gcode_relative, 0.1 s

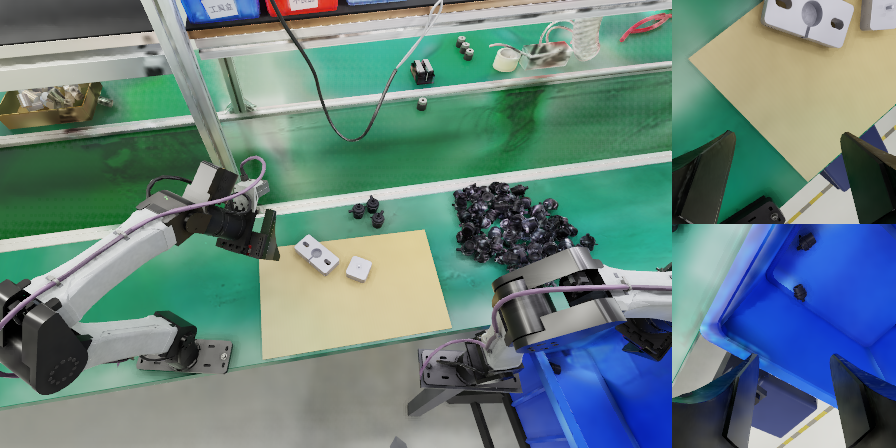R 55 -561 128, 26 -23 -94, -67 -74 -1, 59. L 203 152 140, 32 -48 -82, -39 -85 35, 86. Camera -182 -41 840, 55 4 -83, 5 -100 -1

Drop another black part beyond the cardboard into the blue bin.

T1 G91 G1 X12.8 Y0.5 Z-0.5 A-0.1 B0.1 C1.4 S59.4
T2 G91 G1 X0.0 Y0.0 Z0.0 A0.0 B0.0 C0.0 S87.0
